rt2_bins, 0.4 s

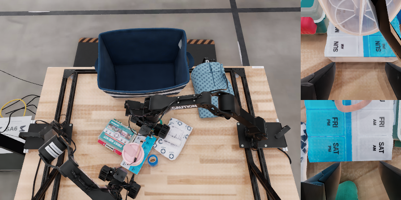R 18 31 35, -18 17 -97, 48 87 6, 44. L -170 126 27, 61 -30 -73, -48 -88 -3, 58. Camera -286 7 1015, 43 1 -90, 0 -100 -1

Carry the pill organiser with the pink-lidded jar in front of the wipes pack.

0 117 133 131 131 131 134 114 136 125 128 128 125 133 70
